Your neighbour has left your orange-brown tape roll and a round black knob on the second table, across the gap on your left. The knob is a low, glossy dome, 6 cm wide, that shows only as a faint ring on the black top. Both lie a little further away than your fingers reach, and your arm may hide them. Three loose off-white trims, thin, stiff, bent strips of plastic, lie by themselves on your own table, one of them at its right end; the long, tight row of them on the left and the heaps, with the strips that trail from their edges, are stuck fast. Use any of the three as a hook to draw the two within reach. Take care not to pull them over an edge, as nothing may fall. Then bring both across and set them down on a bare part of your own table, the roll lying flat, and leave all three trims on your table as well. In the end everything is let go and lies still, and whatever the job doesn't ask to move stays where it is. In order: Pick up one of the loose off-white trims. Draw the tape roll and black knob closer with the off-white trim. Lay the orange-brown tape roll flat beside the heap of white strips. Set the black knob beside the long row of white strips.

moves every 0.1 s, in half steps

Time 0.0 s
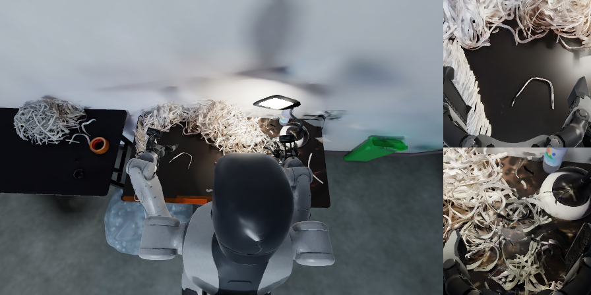C567 R579761366493558582600499509121e584757243 L428759371523559577596498473121e439753254

L520508484499510503479
L536516467496520506479
L568532437491536510487
L592542415488548513500e445482429
L601550405487554516500e429472427
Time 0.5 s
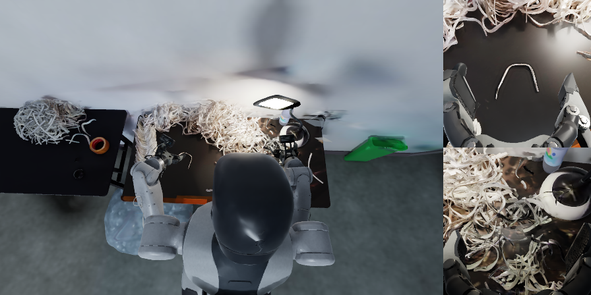C567 R579761366493558582600499509121e584757243 L444766357539565565584503446100e433750245

L604552402487556516500
L606550401486556514500
L604548402487556516500e434468474
L603546405489556515500e425464490
L603548400487556516500
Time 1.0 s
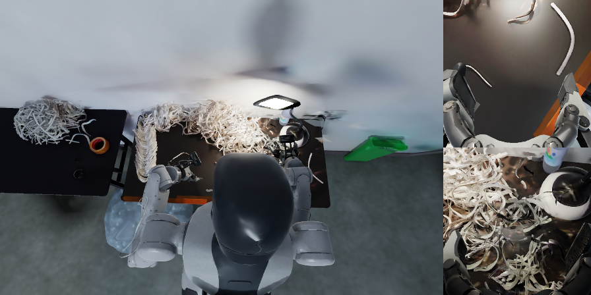C567 R579761366493558582600499509121e584757243 L471778332554578532547504412100e419744238

L601544405488554513500
L595540414490552512500e463488542
L569528439493536509500e458484546
L542520460497524508500
L519510482499512503500
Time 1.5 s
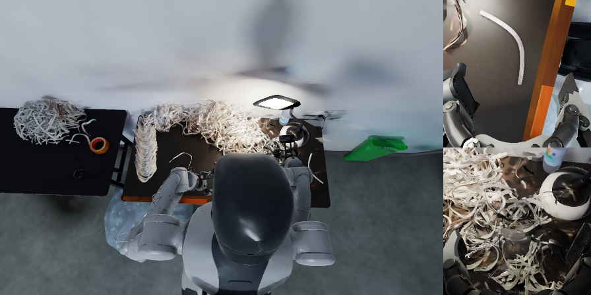C567 R579761366493558582600499509121e584757243 L489786316554584508515500401100e413741245

L507504495e489494511
Le490494508
hold
hold
hold
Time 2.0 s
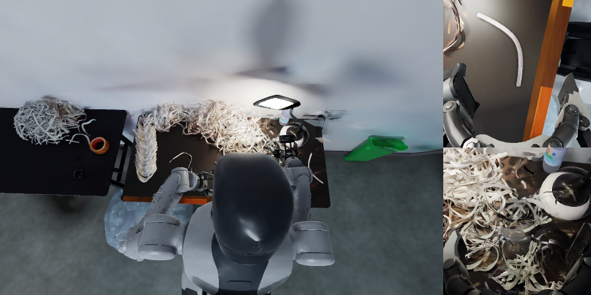C567 R579761366493558582600499509121e584757243 L489786316555583507514500401100e411741246

L491524499499504509460
L485546495499508513460
L477578492497514520460e483492534
L473602491497518527460e483492545
L472588494499516524469
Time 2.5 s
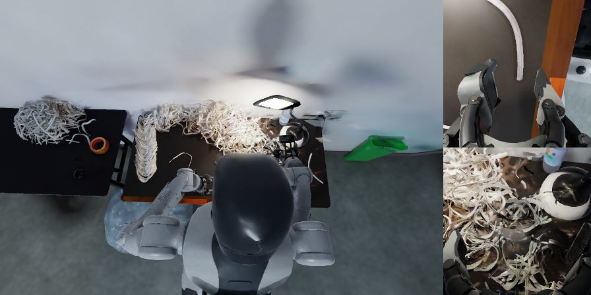C567 R579761366493558582600499509121e584757243 L484802315541591502505500400042e410740251

L486560492497510514483
L497540497498504505495e489492526
L502532499e481486529
L494518500
L497506499
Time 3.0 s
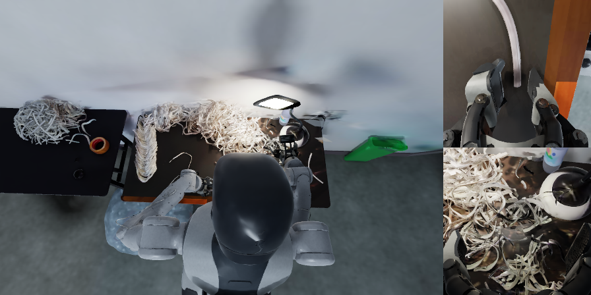C567 R579761366493558582600499509121e584757243 L482812314536593499500499400026e408739256

hold
hold
L500502500
L500504500
L500506500e483484522
L500506500e478480528
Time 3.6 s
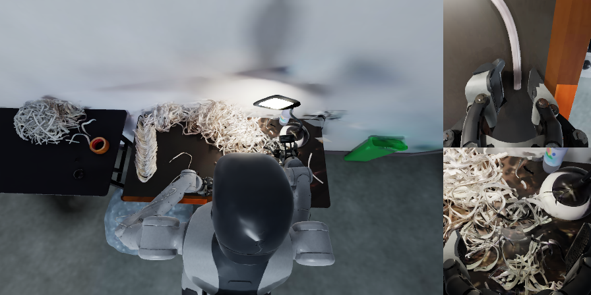C567 R579761366493558582600499509121e584757243 L483813314536593500501499400026e407738258

L496506500
L500506500
L500506500
L497508499e488486520
L500500500
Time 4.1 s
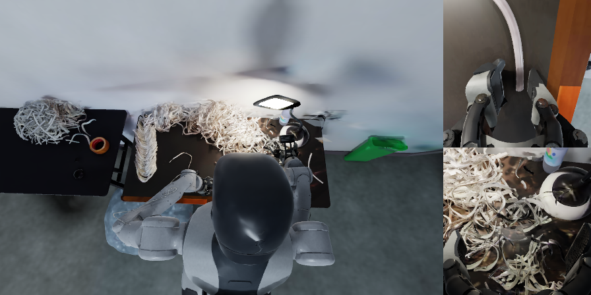C567 R579761366493558582600499509121e584757243 L483813314537593500501500400025e405736261

L500500500500500500500
hold
hold
L499502498500500500486
L499504498500500500486
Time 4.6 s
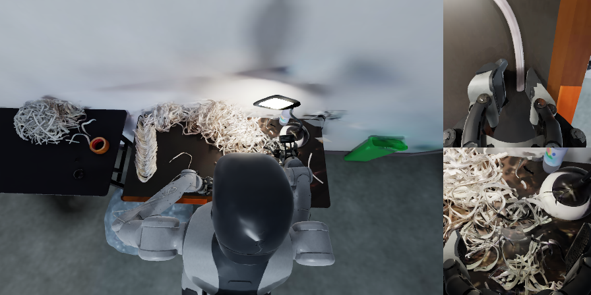C567 R579761366493558582600499509121e584757243 L483813315537593500501500400017e404735262

L499504498500500500491
L499504498e492490514
L499504498500500500493e491488516
L497504499498502501493
L497504499
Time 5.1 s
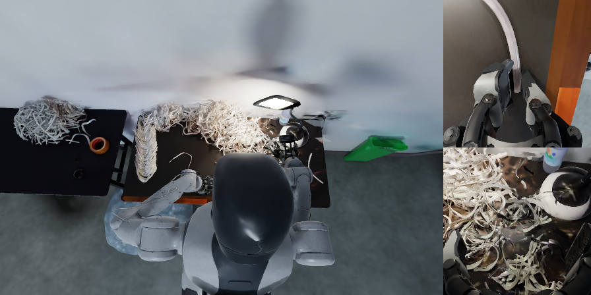C567 R579761366493558582600499509121e584757243 L484813314538593500501499400008e403733264

L496504501
L496504501
L496504501
L496504501
L496504501
L496504501
L496504501
L496492500501498502500
L495478498501496502500
L491478488500484500500
L485488482500472500500
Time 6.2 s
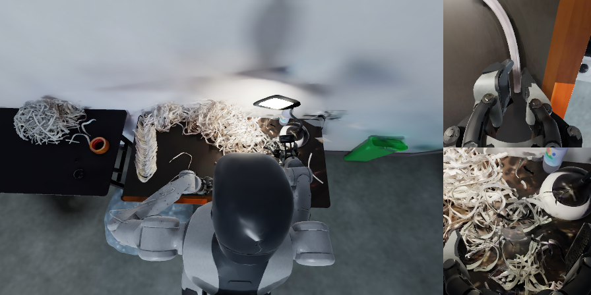C567 R579761366493558582600499509121e584757243 L482811313537593503510500401008e401732261

L475498469501464502500
L473500463500456500500
L473500457497454499500
L473500457498456501500
L473498459500456500500
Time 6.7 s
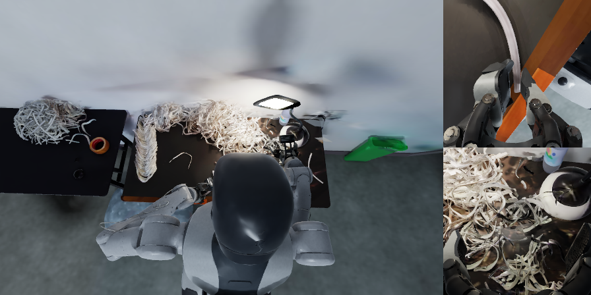C567 R579761366493558582600499509121e584757243 L474811306531593518550500414008e395726248

L475498458500454500500
L473500457498454501500
L475500458497456499500
L474500461499456498500
L474498461500456500500
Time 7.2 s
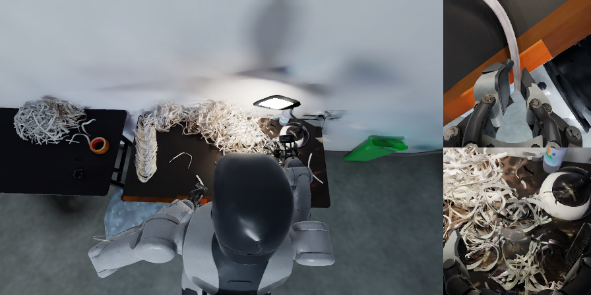C567 R579761366493558582600499509121e584757243 L466811297520593530583501444008e394720236

L479500463498464501500
L487500471499472498500e512492454
L486508475499484498500e508488465
L484514474499492498500
L488510485500496500519
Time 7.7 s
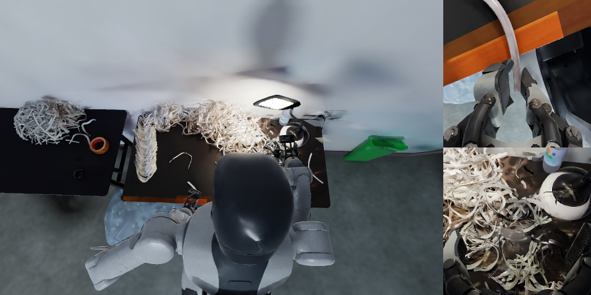C567 R579761366493558582600499509121e584757243 L462813290515593532591500459010e395717228

L493504494501500502519
L498500501500500500513
hold
hold
hold
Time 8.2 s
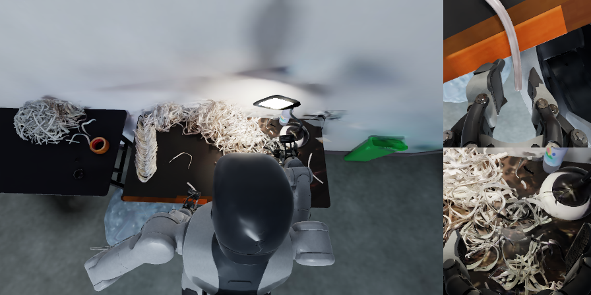C567 R579761366493558582600499509121e584757243 L461813289515594532591500459025e395716227

hold
L501500502509500496500
L501502502519500493500
L498506494529500487500
L498506494538500483500
L493510488540500482500
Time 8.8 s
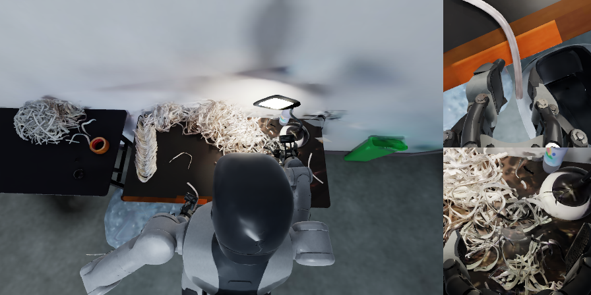C567 R579761366493558582600499509121e584757243 L462812291525578557591500459025e396712221

L496510489541500480500
L494512490542500482500
L495512491544498481500
L497512493540498480500
L497510497538498483500
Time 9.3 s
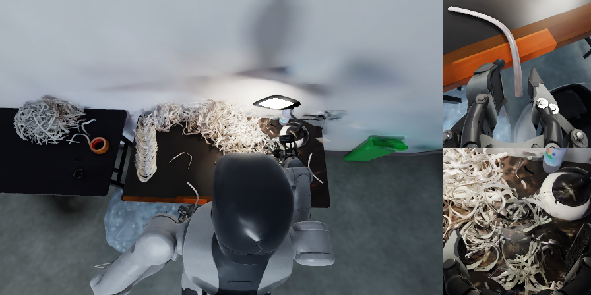C567 R579761366493558582600499509121e584757243 L462813290537543582591500459025e404717214

L498508501530500489500
L500510500519500493500
L501502504509498496500
hold
hold
